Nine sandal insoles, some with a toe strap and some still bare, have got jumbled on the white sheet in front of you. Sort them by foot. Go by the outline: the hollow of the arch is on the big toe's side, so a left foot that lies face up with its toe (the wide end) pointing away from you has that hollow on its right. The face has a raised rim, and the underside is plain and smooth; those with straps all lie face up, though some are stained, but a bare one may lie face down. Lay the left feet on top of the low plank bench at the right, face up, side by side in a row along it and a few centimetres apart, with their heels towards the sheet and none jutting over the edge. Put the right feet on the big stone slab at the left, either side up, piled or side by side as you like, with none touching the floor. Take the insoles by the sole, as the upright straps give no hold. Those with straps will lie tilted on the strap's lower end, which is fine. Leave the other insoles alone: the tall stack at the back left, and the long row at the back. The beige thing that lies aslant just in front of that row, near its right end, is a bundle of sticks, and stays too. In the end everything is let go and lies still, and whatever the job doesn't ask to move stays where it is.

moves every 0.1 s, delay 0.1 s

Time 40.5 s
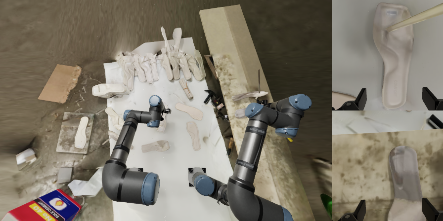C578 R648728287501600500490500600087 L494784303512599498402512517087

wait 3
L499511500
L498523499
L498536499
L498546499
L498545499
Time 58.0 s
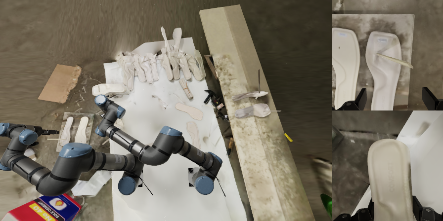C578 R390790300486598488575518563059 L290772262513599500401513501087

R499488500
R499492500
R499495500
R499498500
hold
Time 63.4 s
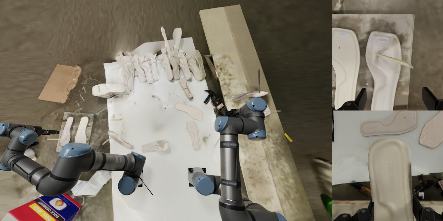C578 R616737272501598482490518598059 L290772262513599500401513501087

R622499487499492500490
R609511488499494500490
R597520490500496500490
R572528492
R550533495
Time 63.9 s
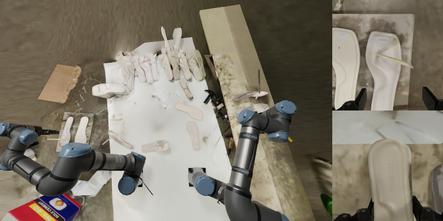C578 R650741268502598482482518597059 L290772262513599500401513501087

R530531497
R517529498
R509521498
R504514499
R502508499
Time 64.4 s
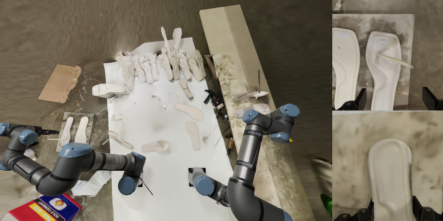C578 R655748267502598482482518597059 L290772262513599500401513501087

R501504499
R501502499
hold
hold
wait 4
R500499501500500500529 L515501504
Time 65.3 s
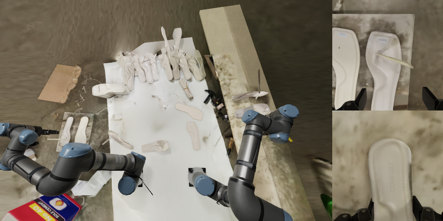C578 R655749267502598482482518597059 L290772262513599500401513501087

R500499501500500500529 L529502507
R500499501500500500529 L556503514500498501500
R500498501500500500529 L579503520500496501500
R500485500500500500526 L597504524500493501500
R500472500500500500509 L609504526500490501500
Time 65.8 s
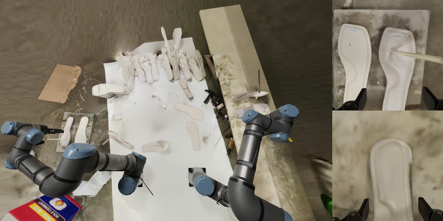C578 R656749267502598482482518597088 L304773265513599500401513499087

R500456500 L615505528500487502500
R500443500 L619505528500485502500
R500443500 L620506528500484502500
R500447499 L621506528500483502500
R499456499 L621506528500482502500
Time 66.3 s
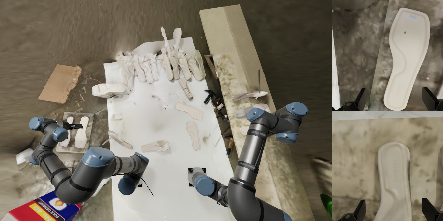C578 R656735267502598482482518597087 L339775272511599501402511485087

R499465499 L621506528500482502500
R499476499 L621506528500482502500
R500485500 L621506528500482502500
R500491500 L621506528499482502500
R500495500 L621506528499482502500
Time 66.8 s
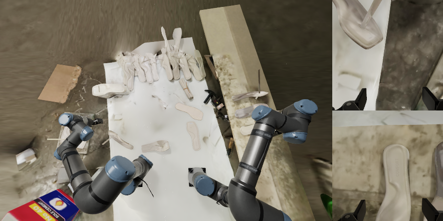C578 R656727267502598482482518597087 L376776280509600503406509467087

R500497500 L621506528499482502500
R500498500 L621506528499482502500
L621506527499482502500
L621506527499482502500
L621506527499482502500
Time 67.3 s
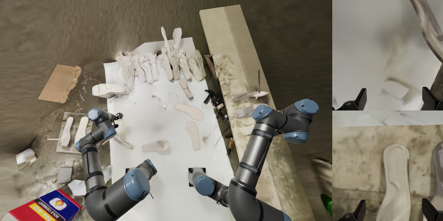C578 R656727267502598482482518597087 L412778288506600503414507450087

L621506527499482502500
L621506527499482502500
L621506527499481502500
L620505528499481502500
L620505528499481502500
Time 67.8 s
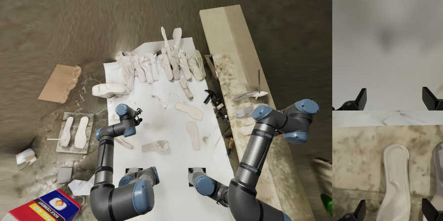C578 R656726267502598482482518597087 L448780295504600503425505434087

L621506528499482501500
L621506528499482501500
L622506528499482501500
L622506528498482501500
L622507528498482501500
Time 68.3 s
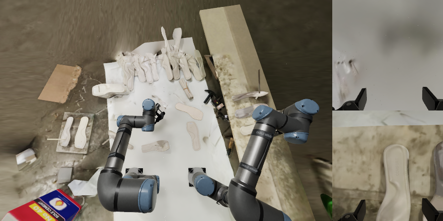C578 R656726267502598482482518597087 L485782302502600502439503421087

L622507528498482501500
L621507527498484501500
L621507527498485501500
L612507525499489501500
L603506523499491501500
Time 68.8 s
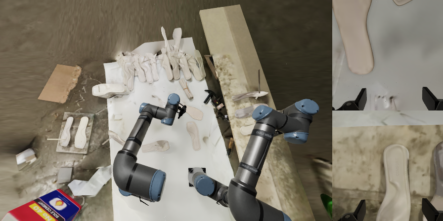C578 R656726267502598482482518597087 L524784310501600500454500411087

L584505518499494501500
L569504515500496501500
L551503511
L539503508
L525502505
